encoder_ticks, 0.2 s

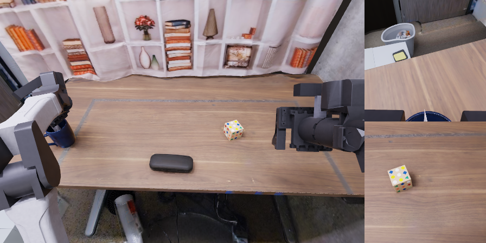R joints 0 73 72 -42 1 1, 337 -249 223, 73 -1 -69, -1 -100 1, 74. L joints 21 129 111 -28 -38 -33, 499 528 114, 29 77 -57, 94 -35 1, 12. Camera 16 32 636, 69 1 -72, 2 -100 0
2052,2880,2862,1572,2060,2055,74,2281,3517,3309,1730,1611,1667,12

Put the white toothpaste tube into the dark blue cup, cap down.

2052,2880,2862,1572,2060,2055,74,2277,3516,3292,1742,1613,1661,0
